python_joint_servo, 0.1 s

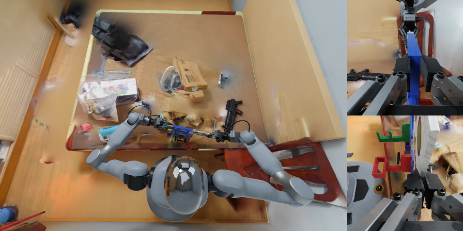R joints -5 -5 -53 116 49 7 -51, 303 -192 346, 11 81 -57, 99 -12 2, 5. L joints 43 -31 6 -104 -58 -9 67, 332 52 427, -12 -99 0, -99 12 -2, 16. Camera 68 44 1454, 32 2 -95, 8 -100 1
right.servo_j([-0.095, -0.088, -0.929, 2.020, 0.853, 0.131, -0.890])
right.gripper.move(0.005)
left.servo_j([0.751, -0.548, 0.108, -1.806, -1.012, -0.160, 1.171])
left.gripper.move(0.016)

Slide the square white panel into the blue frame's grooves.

right.servo_j([-0.090, -0.083, -0.924, 2.035, 0.848, 0.107, -0.880])
right.gripper.move(0.000)
left.gripper.move(0.000)
